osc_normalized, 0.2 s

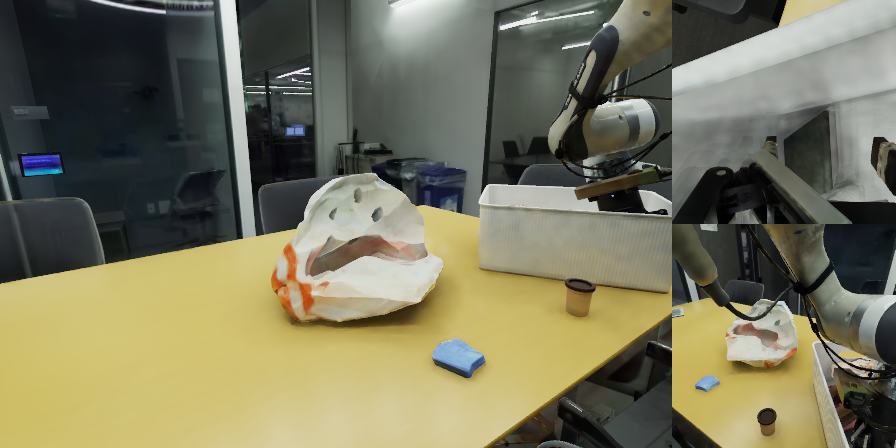R 371 -335 46, -44 6 -90, 83 40 -38, 67. Camera 2 537 343, 86 -43 -26, -45 -89 -3

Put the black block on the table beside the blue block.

[-0.004, 0.001, -0.009, 0.000, 0.000, 0.000, -0.56]
